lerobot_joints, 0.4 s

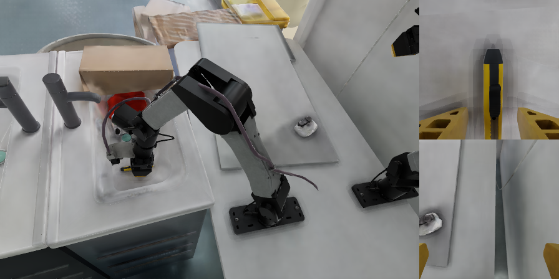R joints -13 77 98 -84 -6 -12, 275 -240 310, 45 1 -89, 1 -100 -1, 94. L joints 48 128 73 -24 -11 -42, 255 526 -68, -2 27 -96, 100 2 -1, 40. Camera -171 467 663, 55 -22 -81, -22 -97 11
{"right_j1.pos": -12.9, "right_j2.pos": 77.4, "right_j3.pos": 98.0, "right_j4.pos": -84.4, "right_j5.pos": -6.2, "right_j6.pos": -11.5, "right_grip.pos": 100, "left_j1.pos": 48.1, "left_j2.pos": 128.1, "left_j3.pos": 72.5, "left_j4.pos": -23.7, "left_j5.pos": -10.9, "left_j6.pos": -42.3, "left_grip.pos": 42}

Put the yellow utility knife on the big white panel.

{"right_j1.pos": -12.9, "right_j2.pos": 77.4, "right_j3.pos": 98.0, "right_j4.pos": -84.4, "right_j5.pos": -6.2, "right_j6.pos": -11.5, "right_grip.pos": 100, "left_j1.pos": 48.7, "left_j2.pos": 129.1, "left_j3.pos": 72.5, "left_j4.pos": -22.8, "left_j5.pos": -10.3, "left_j6.pos": -41.7, "left_grip.pos": 0}
